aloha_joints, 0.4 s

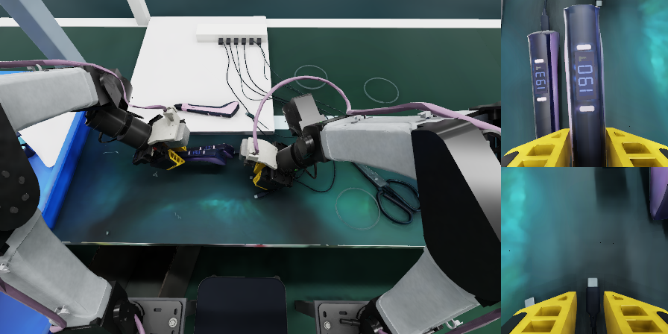R joints 20 108 56 -22 -36 -60, 304 -17 22, 1 62 -78, 100 -6 -3, 19. L joints 6 112 74 -60 39 101, 332 166 65, -3 -63 -77, -100 3 2, 23. Camera 53 -3 563, 45 1 -89, 1 -100 0
[0.112, 1.958, 1.300, -1.049, 0.675, 1.760, 0.24, 0.351, 1.879, 0.984, -0.384, -0.622, -1.050, 0.20]

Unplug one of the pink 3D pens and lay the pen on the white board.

[0.091, 1.913, 1.378, -0.842, 0.667, 1.236, 0.00, 0.240, 1.656, 0.847, -0.454, -0.641, -1.055, 0.19]
